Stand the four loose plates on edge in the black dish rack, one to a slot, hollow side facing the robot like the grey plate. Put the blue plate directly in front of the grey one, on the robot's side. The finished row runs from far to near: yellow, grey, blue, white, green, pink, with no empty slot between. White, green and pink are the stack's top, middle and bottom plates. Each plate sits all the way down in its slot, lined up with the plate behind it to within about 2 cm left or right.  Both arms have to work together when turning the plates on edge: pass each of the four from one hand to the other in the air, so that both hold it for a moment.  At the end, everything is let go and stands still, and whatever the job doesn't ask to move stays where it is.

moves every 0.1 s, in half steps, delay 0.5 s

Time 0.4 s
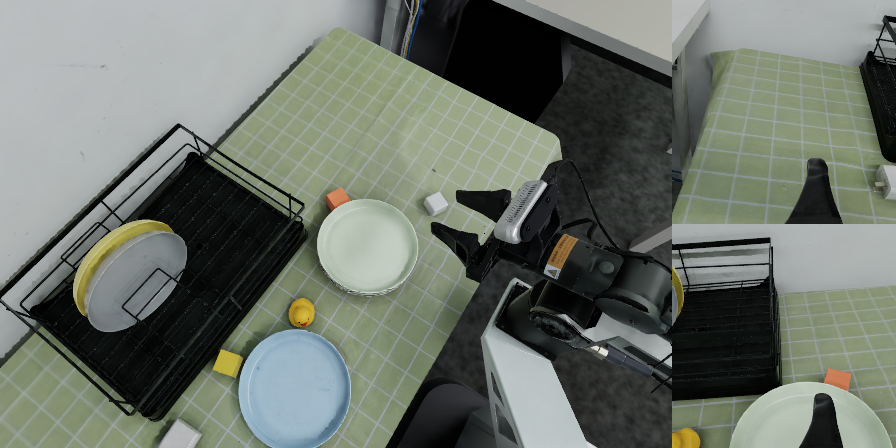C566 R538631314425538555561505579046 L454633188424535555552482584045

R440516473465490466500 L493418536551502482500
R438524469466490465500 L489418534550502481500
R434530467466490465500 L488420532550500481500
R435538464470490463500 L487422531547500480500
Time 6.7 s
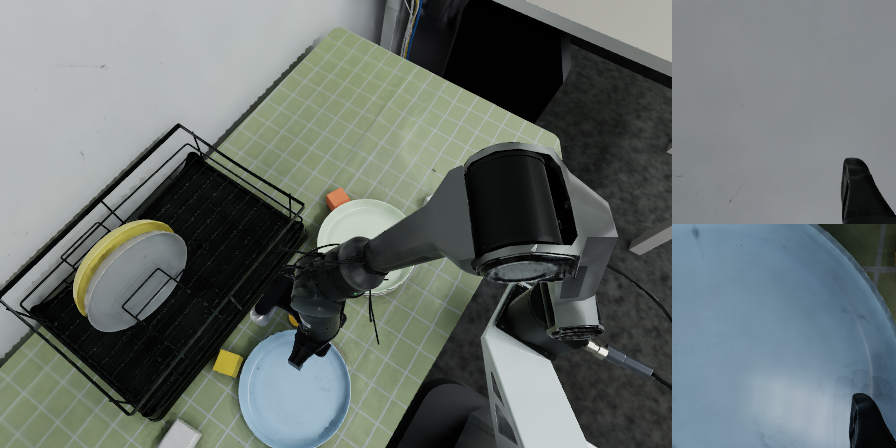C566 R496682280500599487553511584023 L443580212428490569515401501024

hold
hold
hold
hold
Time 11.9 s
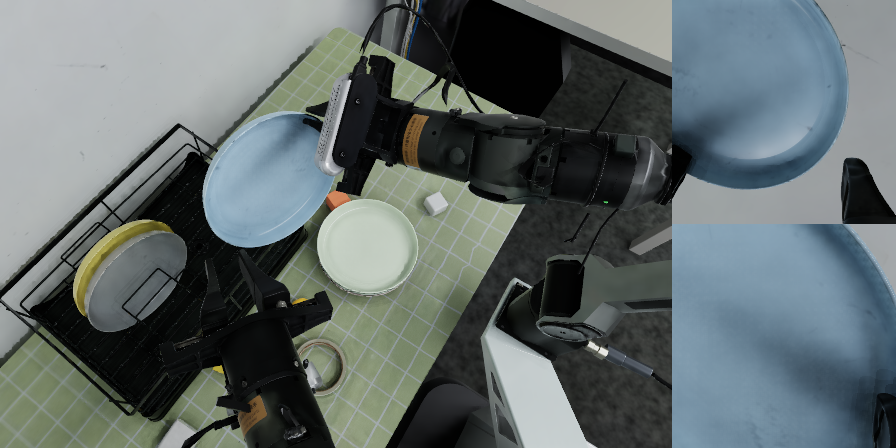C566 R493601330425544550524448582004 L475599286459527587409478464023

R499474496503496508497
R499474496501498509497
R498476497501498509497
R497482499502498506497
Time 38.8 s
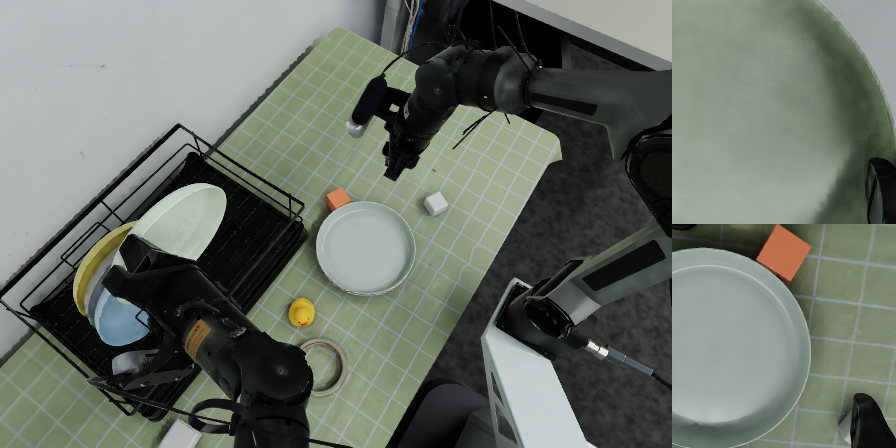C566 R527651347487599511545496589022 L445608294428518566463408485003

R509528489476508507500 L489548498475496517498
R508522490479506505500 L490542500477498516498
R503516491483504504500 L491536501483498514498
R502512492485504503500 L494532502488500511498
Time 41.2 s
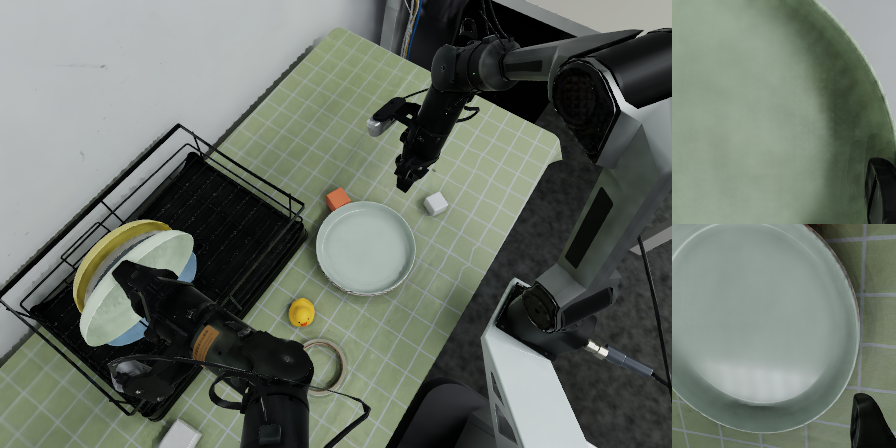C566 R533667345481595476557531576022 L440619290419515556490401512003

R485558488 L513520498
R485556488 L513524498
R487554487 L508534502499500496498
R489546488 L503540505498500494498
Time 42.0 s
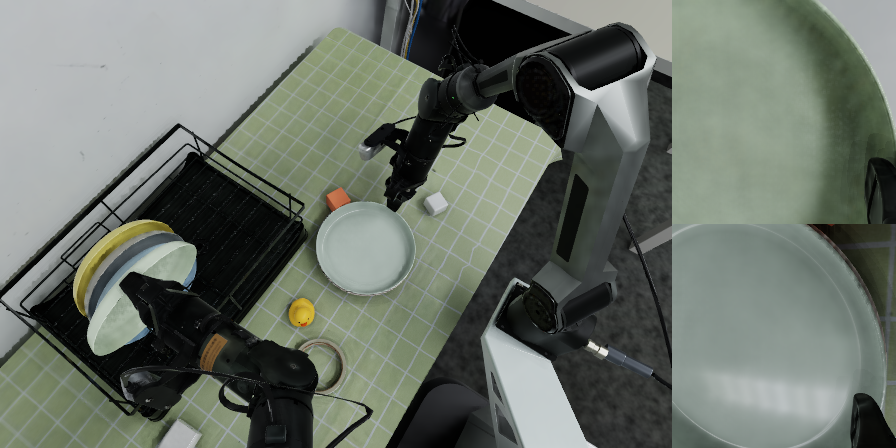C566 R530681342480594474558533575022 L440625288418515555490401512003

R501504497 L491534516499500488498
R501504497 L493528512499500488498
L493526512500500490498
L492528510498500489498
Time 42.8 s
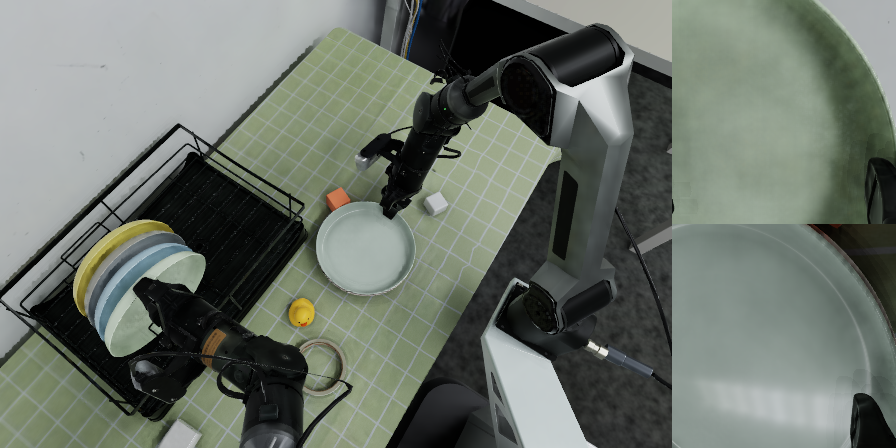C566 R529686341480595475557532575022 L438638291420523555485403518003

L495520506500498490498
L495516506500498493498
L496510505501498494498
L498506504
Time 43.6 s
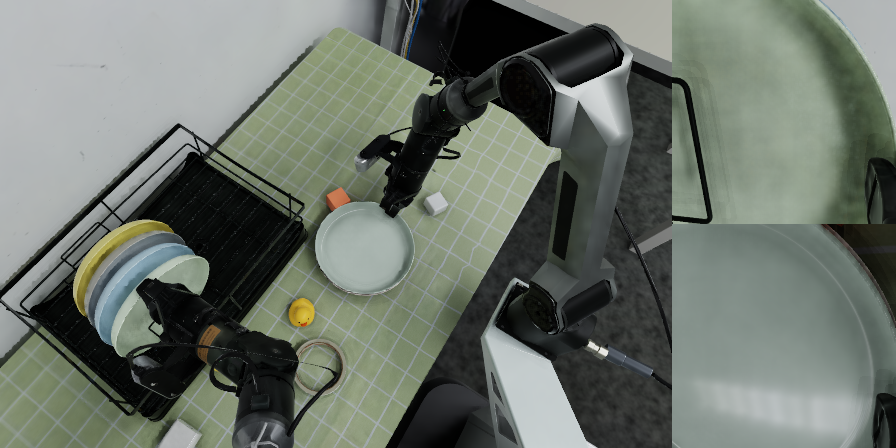C566 R529686341480595475557532576004 L436645293421528554480404521003

R506472498 L498500501502500496521
R515446494 L500502500502500496514
R525422490 L503504501
R533408488499498498497 L515498494
R536406485501496497497 L526492485
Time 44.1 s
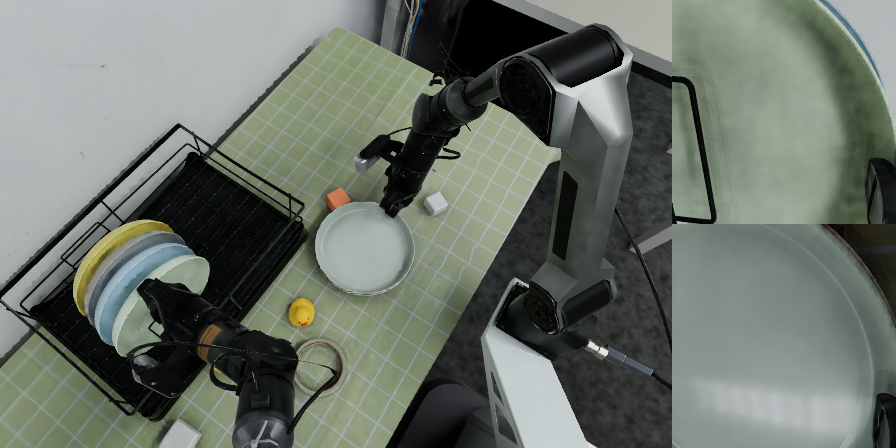C566 R529686341480595475557532576004 L436645293421529554480404521006

R530420487 L526490482
R522418497513490494497 L546476476505500494500
R513412508523486491497 L564462469512500489500
R502408518535484491497 L561452476523500480500
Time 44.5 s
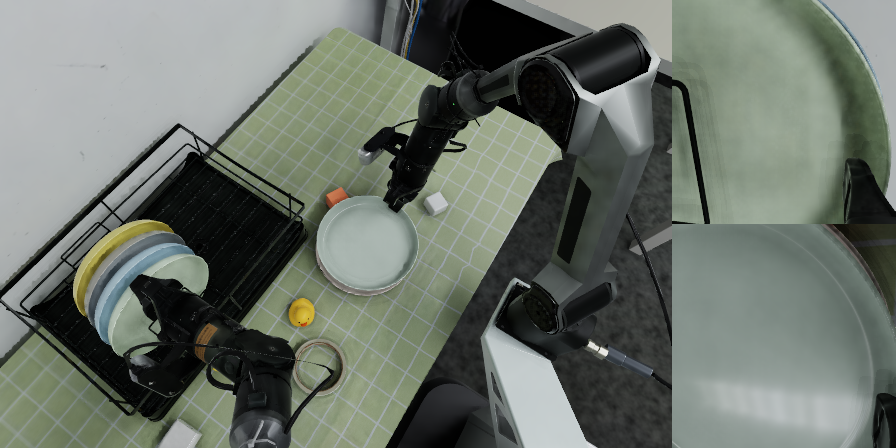C566 R531679341480595477557531576004 L435645293421528554479404520022

R494412523542482491497 L553450488531500474500
R487414528546484493497 L541452496535502469500
R484414533547486495497 L542458501534504465500
R479414536549488498497 L547460502533504463500
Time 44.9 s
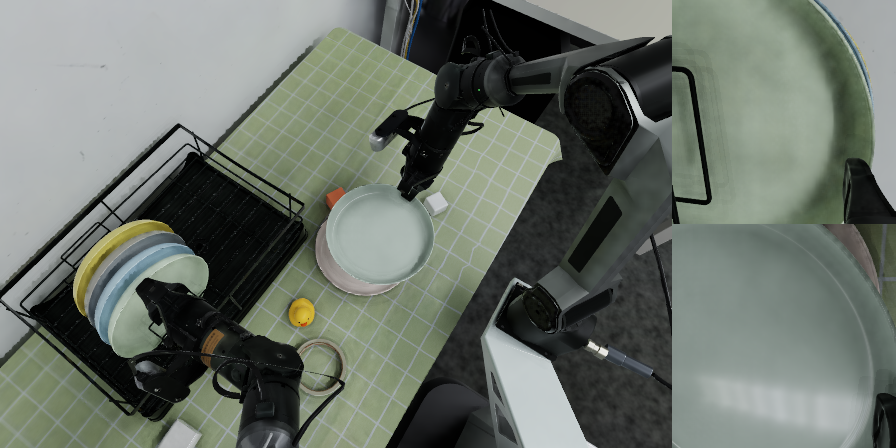C566 R534666341482596481556526579004 L440642291422530555477405519022

R472414541553490503497 L549460501533504463500
R465410541554490509497 L550460500533506463500
R461408539554490512497 L549460498533506463500
R456406532552488516497 L549460498532506461500
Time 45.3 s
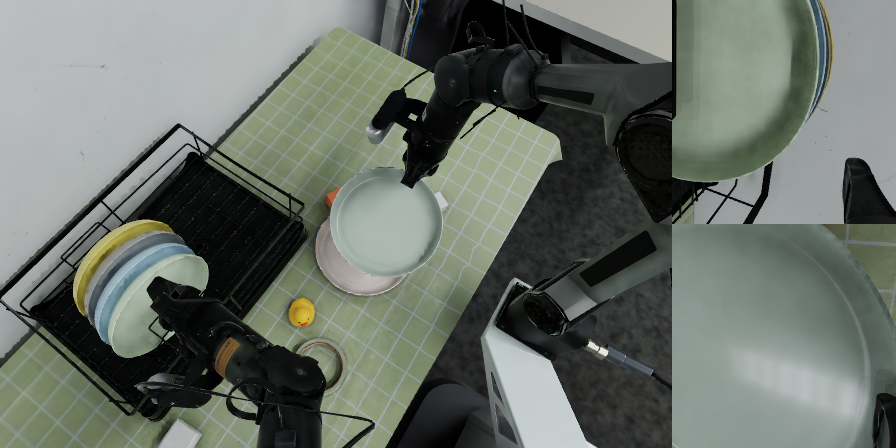C566 R533654343488599499548506587004 L447632289425529560465406502022

R452408525551488518497 L550458495532506461500
R446406517549486522497 L552458494531508460500
R443404512547486526497 L552458491531508460500
R439400503545482530497 L552458491530508458500
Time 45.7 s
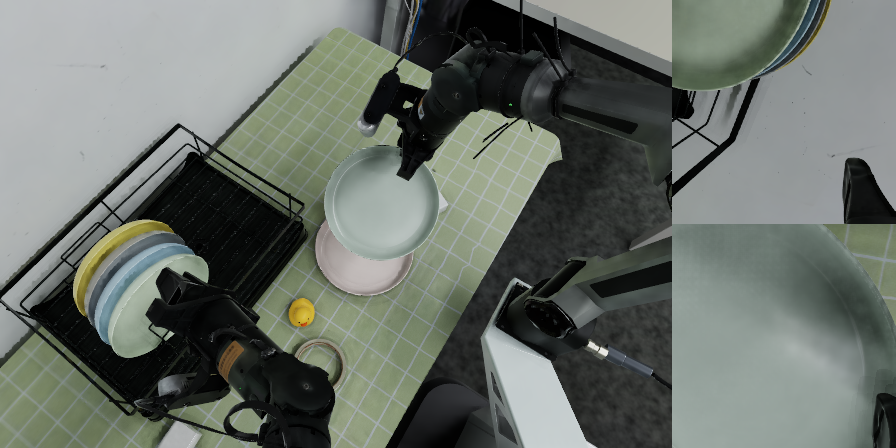C566 R529643347487596524542484589004 L453624290432530567448416485022

R436398495542480534497 L553458488530508458500
R433398483539478536497 L554458487528508457500
R431398477535476537497 L554456487528510457500
R434404467532474536497 L550462485525510462500
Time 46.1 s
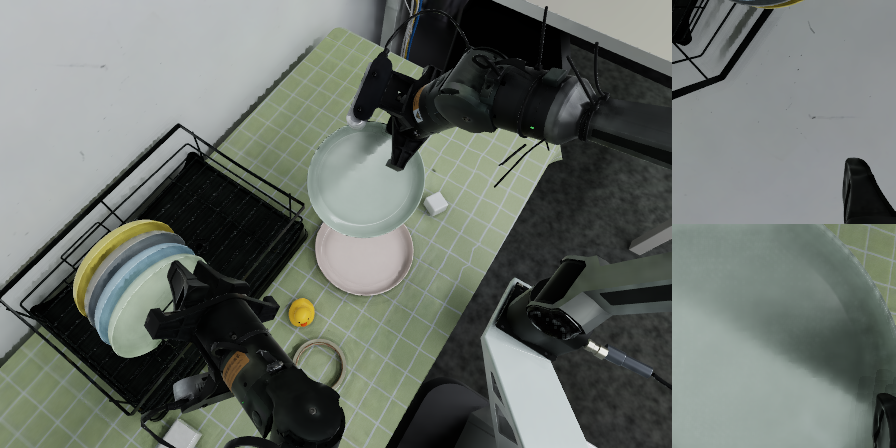C566 R522631349477586545537465586004 L459615290440530574432432472022

R437408461529474536497 L546468486520508465500
R450424466520478530497 L537480490514508474500
R455428463517478529497 L530488491508506480500
R459432460515478526497 L524496493506506484500
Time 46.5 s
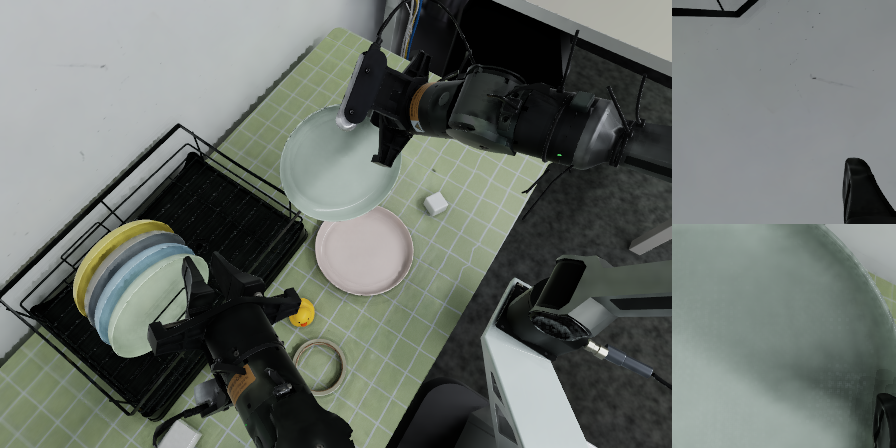C566 R512619348460571558534453582004 L466606289448528581419454464022

R462434458515478526497 L522498493504504488500
R473444470512484521497 L518502495503504491500
R478450474508486519497 L515504497501504494500
R482454476507488517497 L513506498
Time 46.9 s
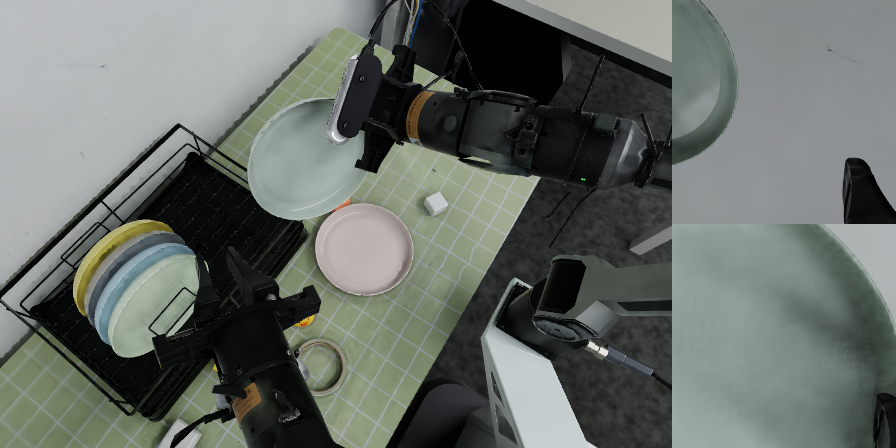C566 R503609342443557559530448580004 L472600287455526585412473462022

R483456475507488517497 L513506498
R484458477506488515497 L511506498
R487460480507490514497 L511506498
R490462485506492513497 L511506498
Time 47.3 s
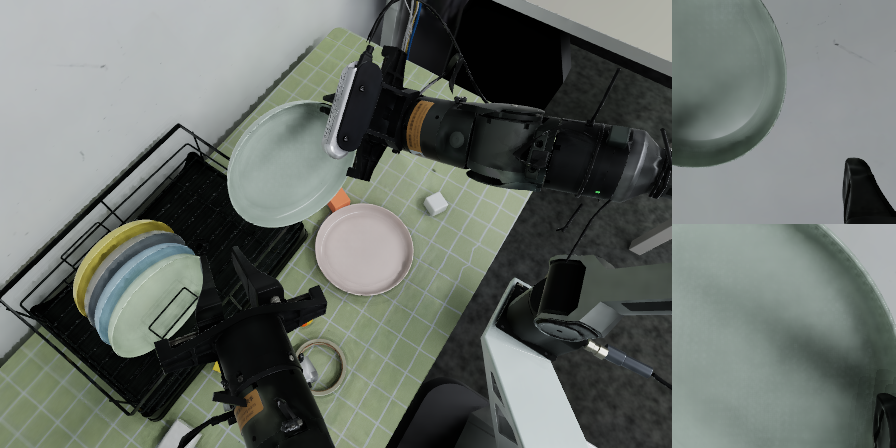C566 R498604336432549555527447580004 L473598286457526586410478462022

R492464484506494513497 L507502500
R492464484505492511497
R490462482503492512497
R492464484503492512497
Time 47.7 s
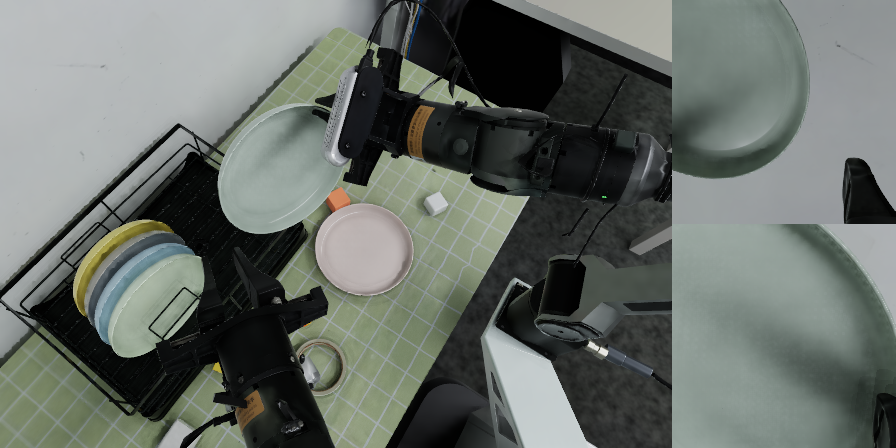C566 R496602333428545553525447581004 L474599286458526587410479462022

R495466489503496512497
R497468492502496511497
R497470495504498509497
R498470497504498509497
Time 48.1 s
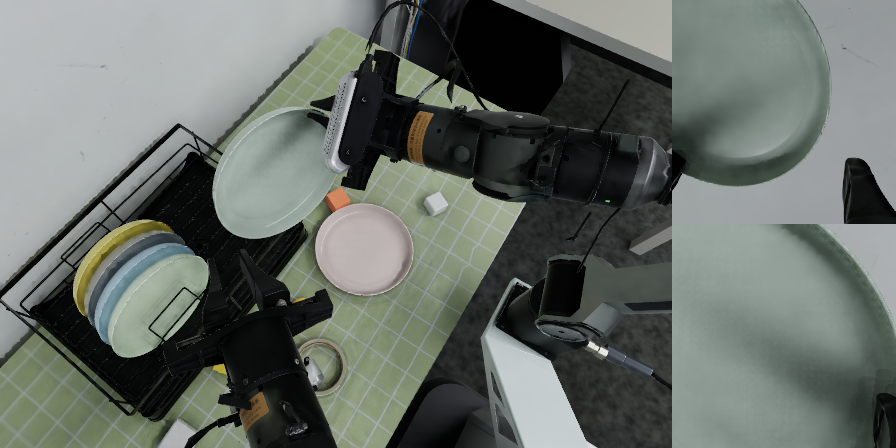C566 R494600331425543551524446581004 L475599286459527587409480463022

R498470497501498509497
R498474497503498508497
R498480497
R499486498
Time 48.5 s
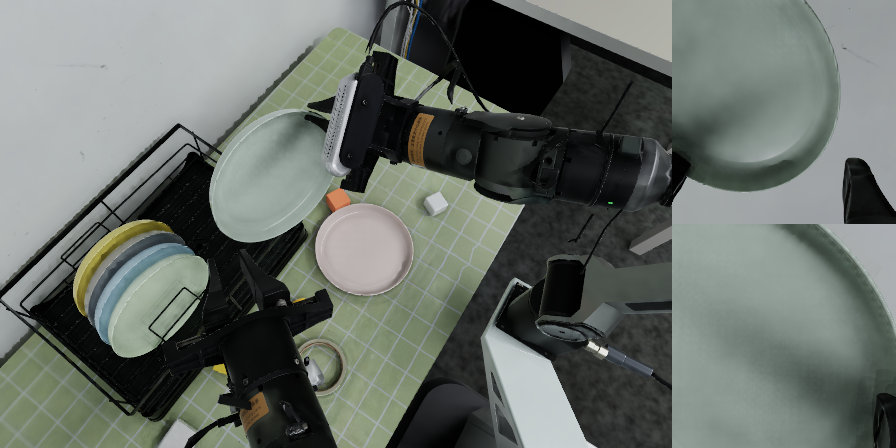C566 R494600330424542550523446581004 L475599286459527587409480463022

R498492501
R498496501
hold
hold
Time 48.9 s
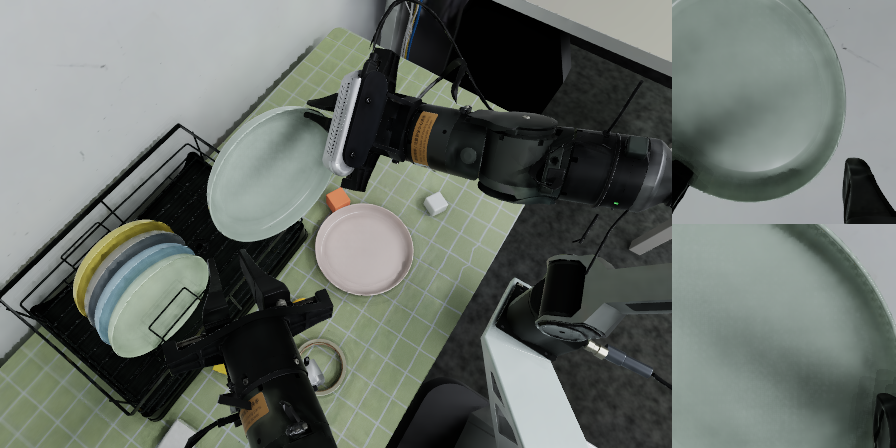C566 R494597329422539549524446581004 L475599286459527587409480463022

hold
hold
L493502514
L486506529500502500500
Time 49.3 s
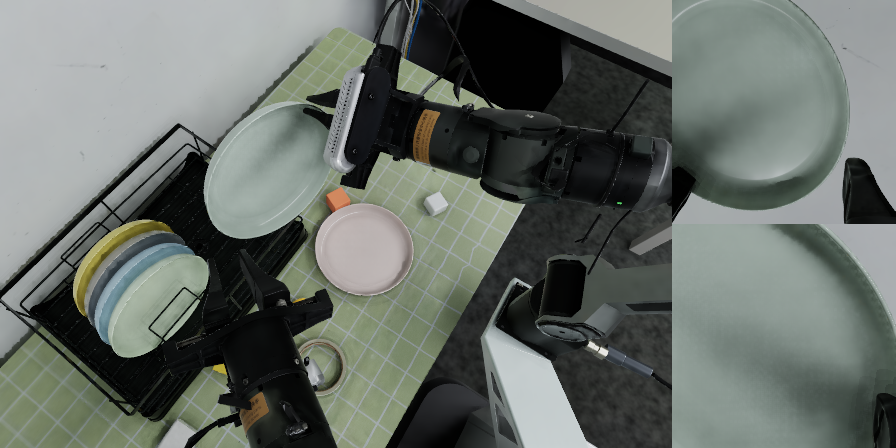C566 R494596329422538549525446580004 L475599286459527587409480463022

L476510550501504497500
L468522560499504498500
L470526559498504497500
L474524551
L478522542
L480520535
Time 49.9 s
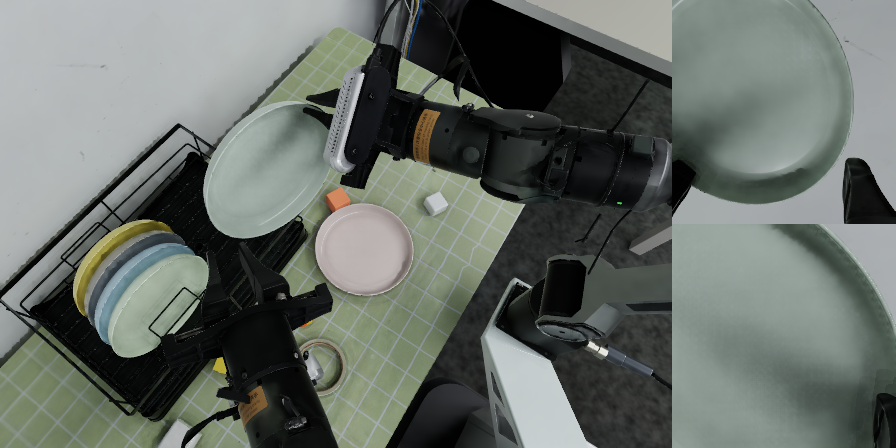C566 R493596330422538549525446580004 L474598288460525588409480464022

L481518530497500499500
L484518523
L485518520
L486518519
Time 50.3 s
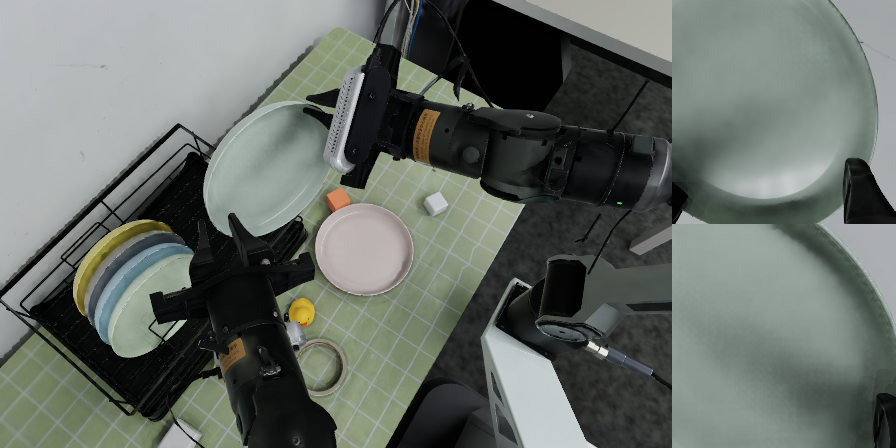C566 R493596330422538549525446580004 L471600297462526589408481467022

L486518522
L485516520
L486516515
L488516508
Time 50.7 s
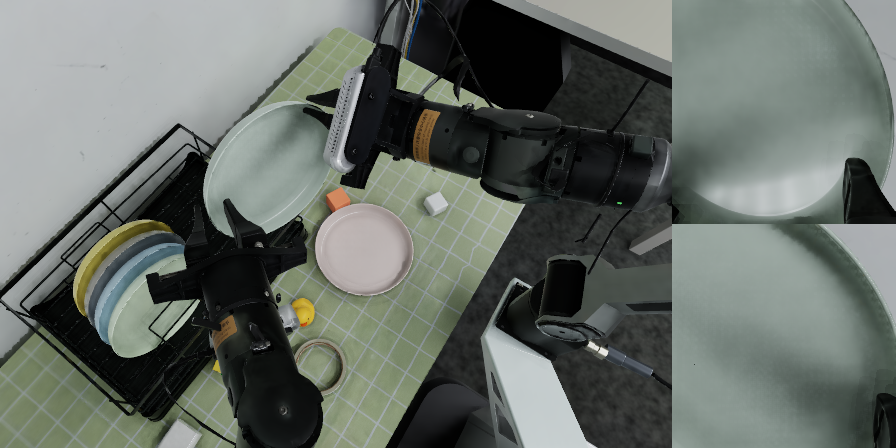C566 R493596330422538549525446580004 L469601301463526589407482467022

L492516506
L492514503
L492514503
L492514503
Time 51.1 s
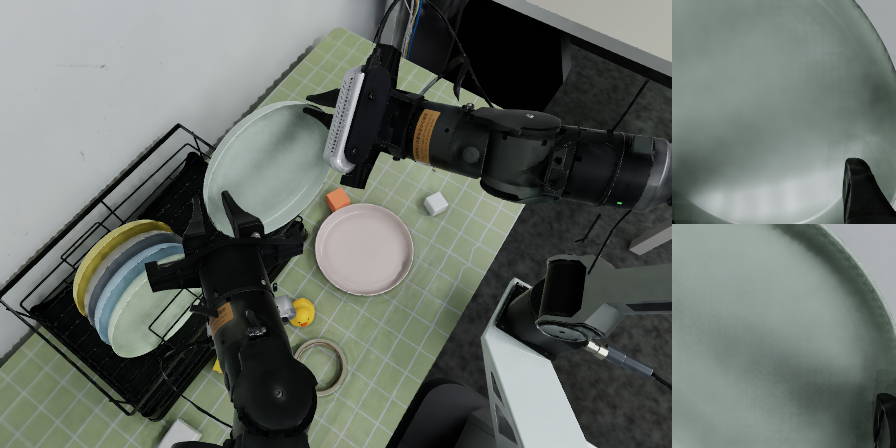C566 R493596330422538549525446580004 L468602304463526589407481467022

L492512503
L494508502499500498478
L498504501499500498478
L500500500502500499491
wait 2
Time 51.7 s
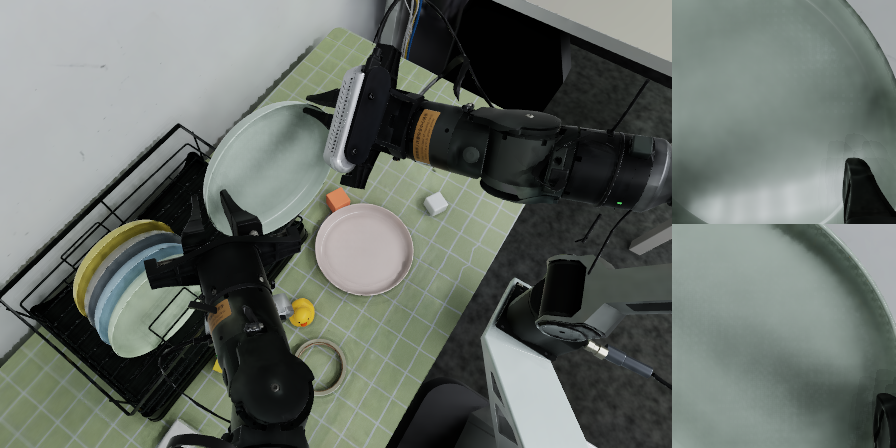C566 R493596330422538549525446580004 L467603305463526589408480467022

hold
hold
hold
hold
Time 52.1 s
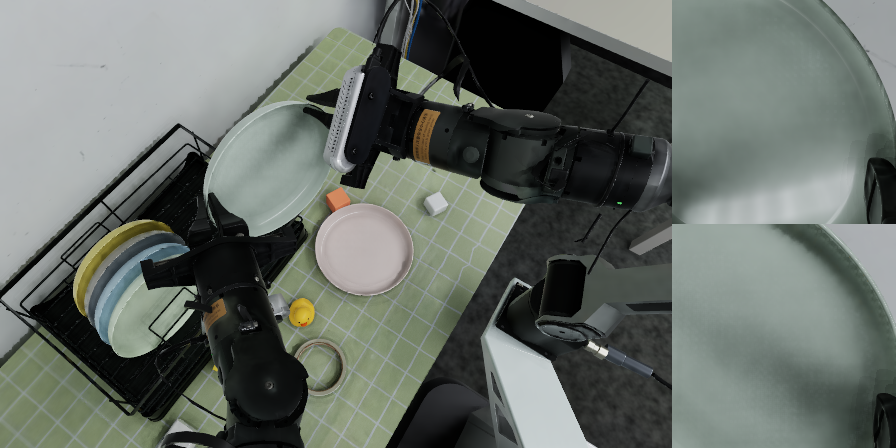C566 R494596330422538550525446580004 L466604305463527589408480467004

hold
R500500500500500500520
R500500500498500501520
R500502500499500498514
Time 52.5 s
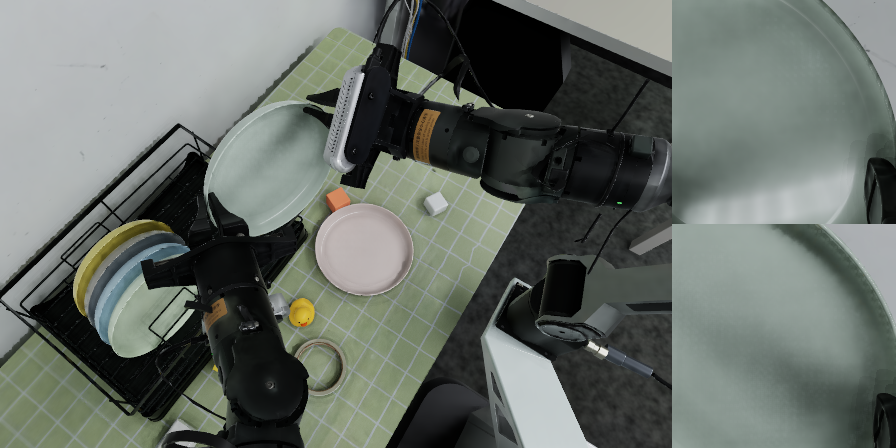C566 R494596330422538550525445580004 L466604305463527589408481467003

R503504501 L500494500
R504504502 L500492500
R505506504 L500492500
R518498495 L500494500
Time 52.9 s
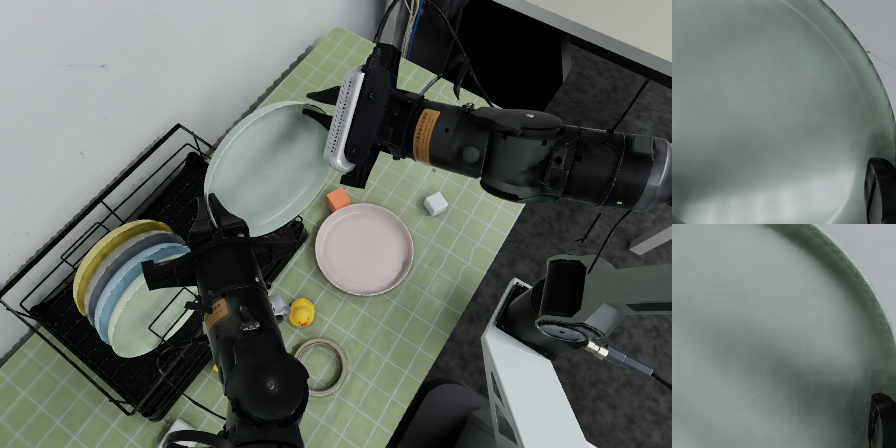C566 R493596330421537549525446580015 L466604305463527589407482467003

R530492487 L500494500
R555490477498504494500 L500494500
R575494471496508491500 L498494501
R562530499489514481500 L497496499497500507498
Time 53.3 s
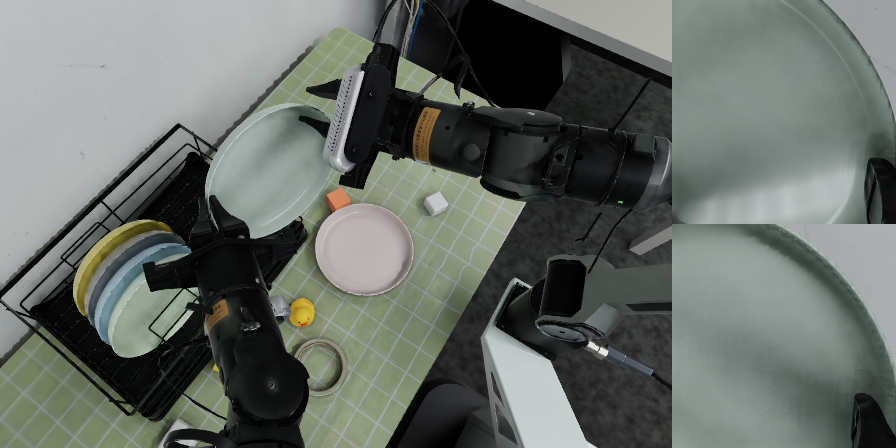C566 R493595329421537548524447581022 L466605305463528589407482467003

R542562527484518472500 L493498497495498511498
R521564534486516473500 L492500498497498509498
R516568538484516472500 L487504495495496513498
R513576544483518471500 L483508492492494520498
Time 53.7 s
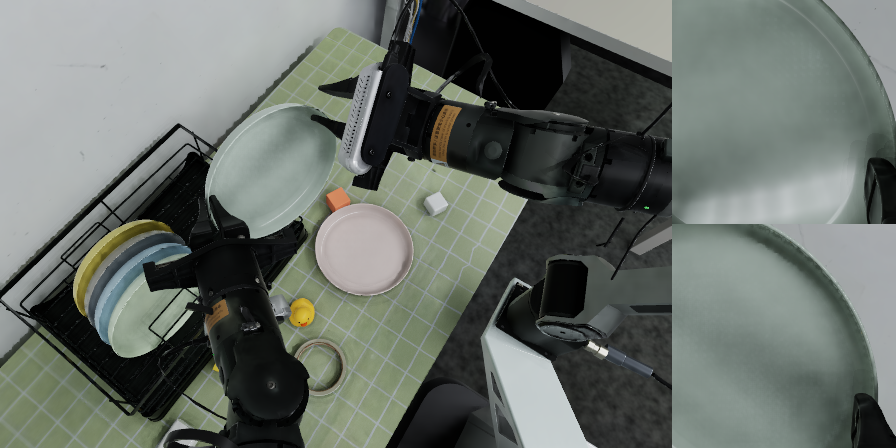C566 R498592327422537549525446580022 L466605305463528589407482467003

R513568540485516474500 L483510492490494524498
R517572539482516474500 L480516489485494527498
R521576541479518473500 L479524487482494531498
R521564534483516478500 L482526488484494526498
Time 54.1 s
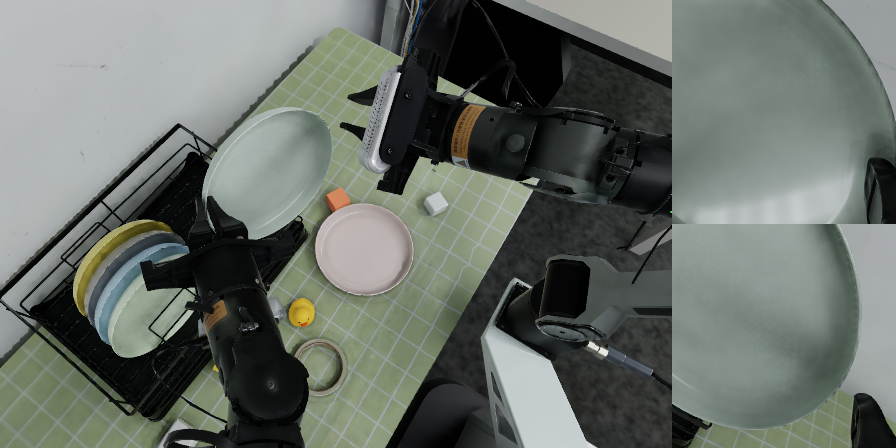C566 R505598329430549552525449582022 L466605304461527588409476467003

R524572532479516476500 L481526486482492527498
R527576533476516475500 L481524486480492531498
R524566528478514479500 L484520487481494530498
R528570524475514478500 L482522484480492528498
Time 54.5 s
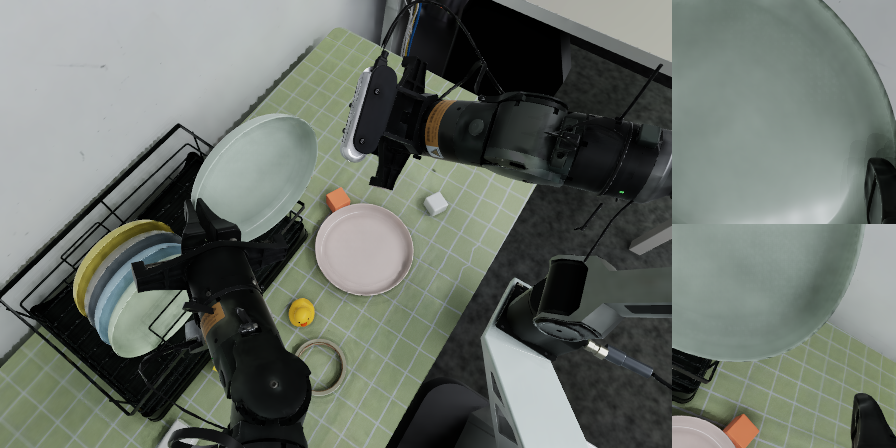C566 R506609335443563553526452584022 L462604303455526586414463466003

R533576524473514477500 L479524483479492529498
R528564520476512482500 L483522485481494525498
R532570515473512482500 L482522484479492529498
R535574515469514482500 L481522479475492531498
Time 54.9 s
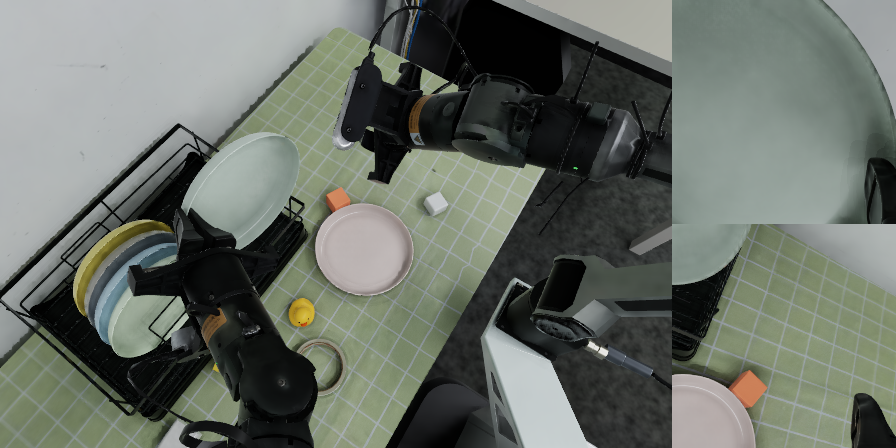C566 R510620340456575550528459587022 L459606301448525582422447467003

R531562513474512484500 L486520483479494526498
R533566509470514484500 L482520481477492527498
R536572507465514485500 L481520479475492531498
R532558505472512487500 L486520483476494526498
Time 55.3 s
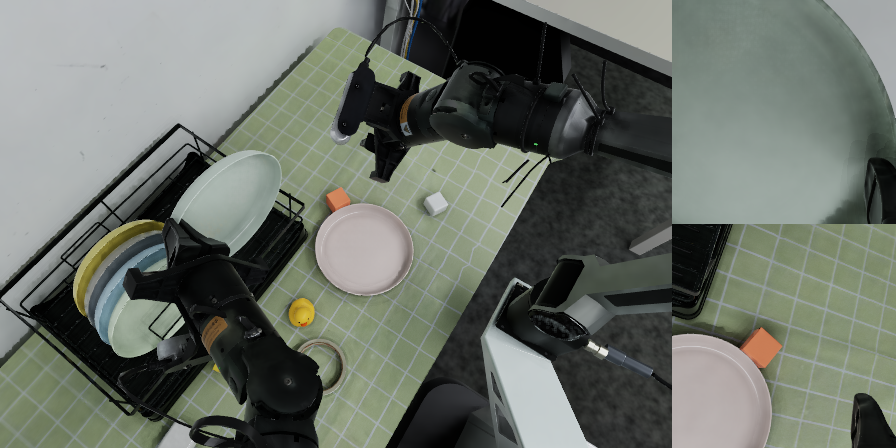C566 R514630344468585542531468589022 L456608299442524578432433470003

R532564498466512489500 L484520480475492527498
R535568498463514491500 L483518478471492532498
R539578497456516491500 L481518472467490537498
R540580492452518494500 L479518469465488538498
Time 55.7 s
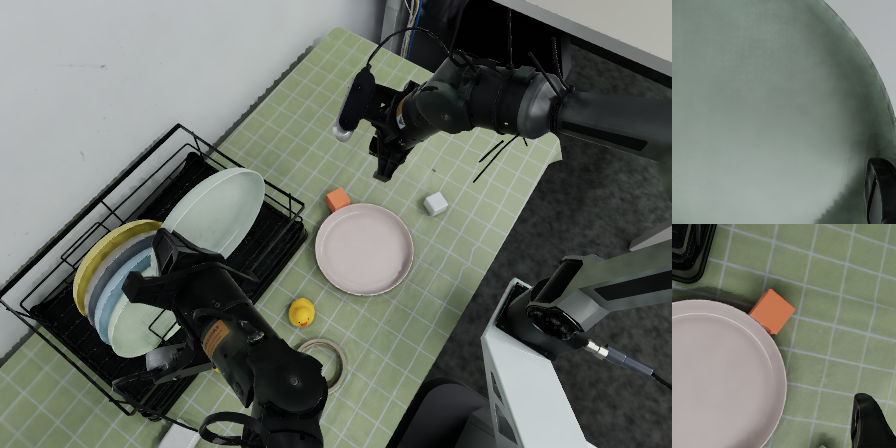C566 R518640347478592531535478591022 L454609296436522574444421475003

R537574487453518498500 L480518467464488536498
R532566486457516500500 L481516469466488535498
R523548487467512501500 L486514476472492526498
R517538486471510503500 L485524481474492522498
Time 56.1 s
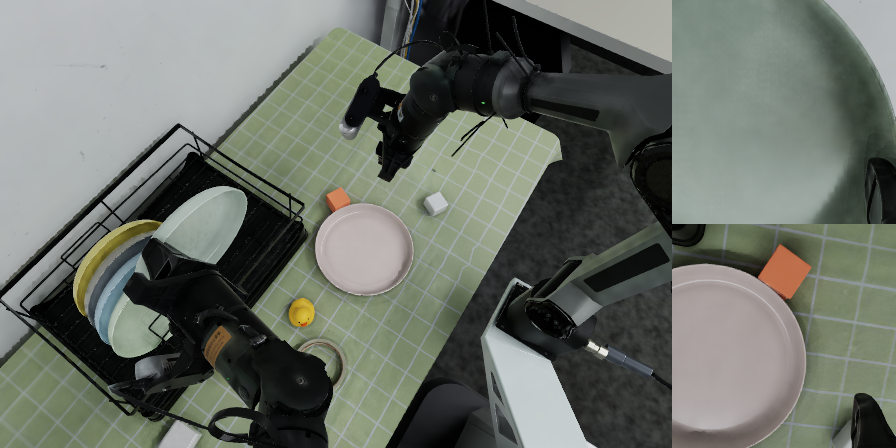C566 R524650348485598515542492591022 L451609293430520569458411484003

R515532487475510505500 L487532487477494520498
R514530488475510505500 L485538488479494519498
R511524488479508505500 L489534491484496516498
R507518488485504503500 L491526497488498511498
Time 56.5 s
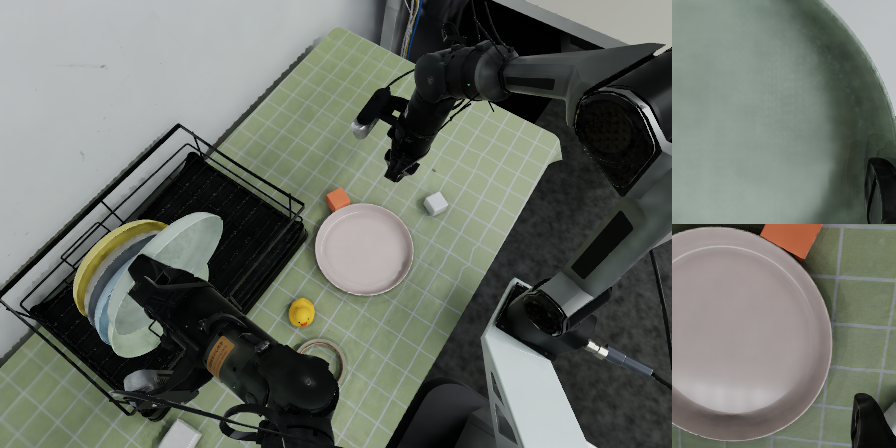C566 R529662348487599494551512585022 L448610289423517562476403497003

R505512489488502503500 L492522498491498508498
R505510489489502502500 L490522500493498507498
R506510491489502502500 L490524500495498506498
R505510489488504501500 L490524500495500506498
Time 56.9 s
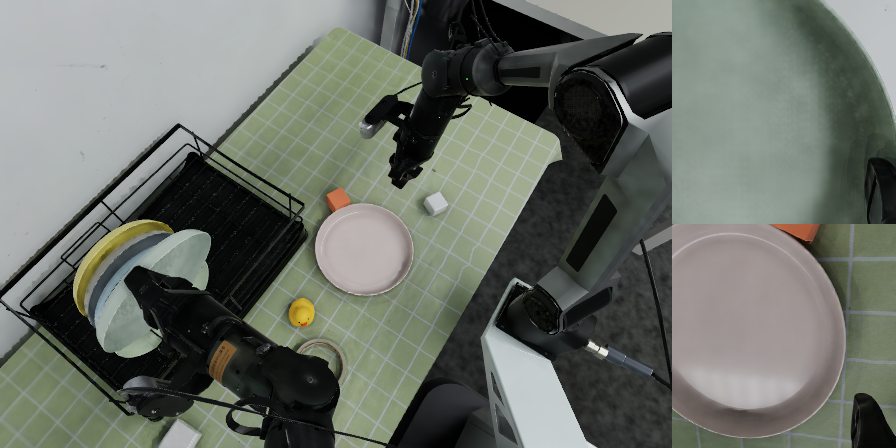C566 R531666347484597484555523580022 L446614287420516558484401505003

R505508489491502501500 L492518498496500505498
R505506489493502500500 L491512497496498505498
R503504491493500500500 L491508497496498505498
R505504489493500500500 L492508496496498505498
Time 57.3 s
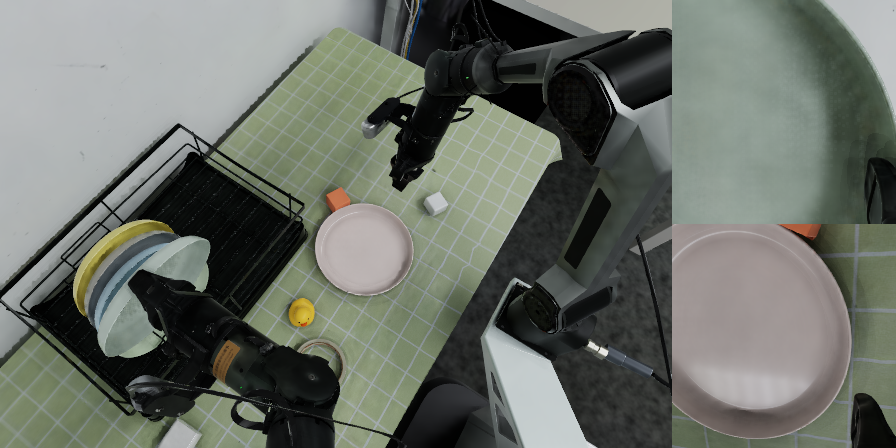C566 R531668347482596480556527578022 L446617287419516557486401508003

R505504489493500500500 L492506496496498505498
R503504491 L491506494
R504504492 L492504496
R501502494 L495504496
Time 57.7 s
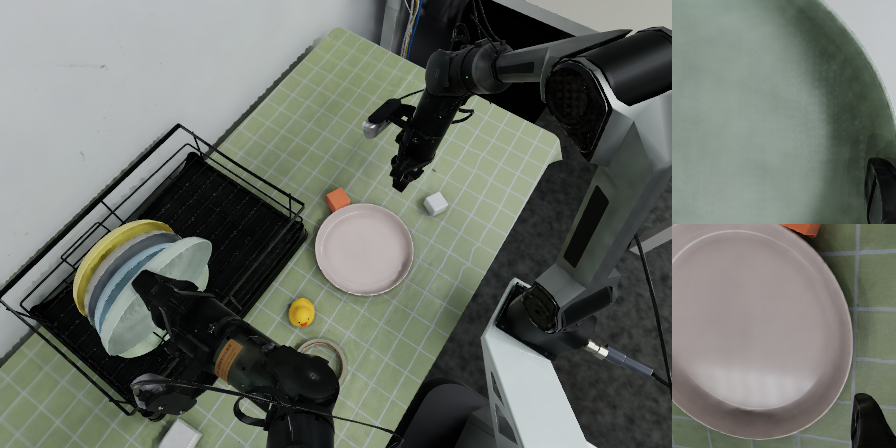C566 R532669347481596478557528577022 L446619287420516557487401509003

L499502498
L500502500
hold
hold
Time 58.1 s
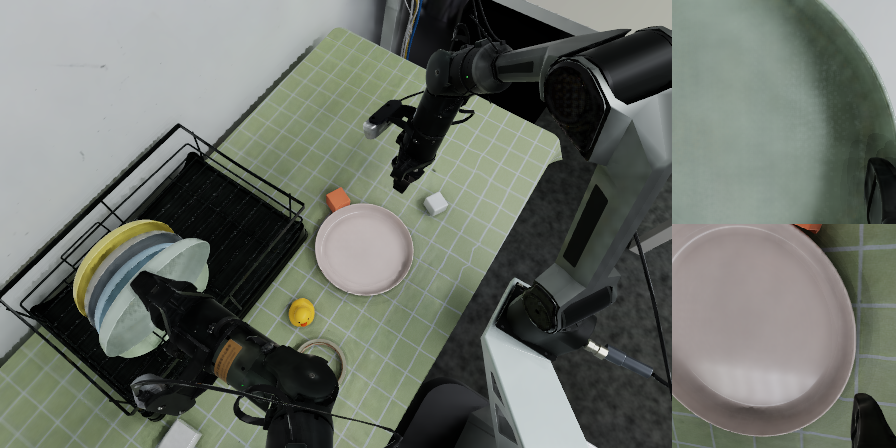C566 R532669346481595477557530576022 L445619287419515557488401509003

hold
hold
R498516497 L503508498
R494532495 L507516496497502499498
